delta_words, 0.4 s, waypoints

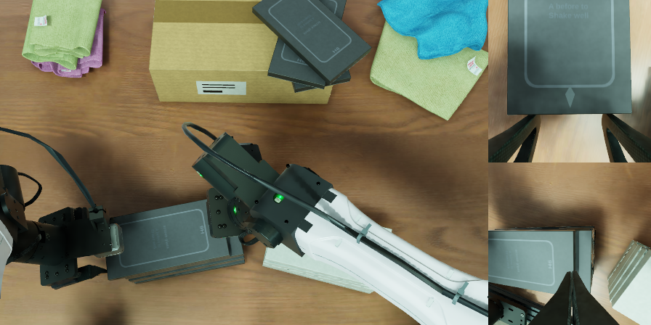R -23 751 199, -30 93 21, 95 26 18, 0. L -232 814 149, 45 89 6, 18 -3 -98, 61. Camera 904, 0 94 35, 100 0 0

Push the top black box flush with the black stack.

R right 0 tipaway 0 L right 17 up 6 away 5 tipaway 1 ccw 1 tipright 1 open 1
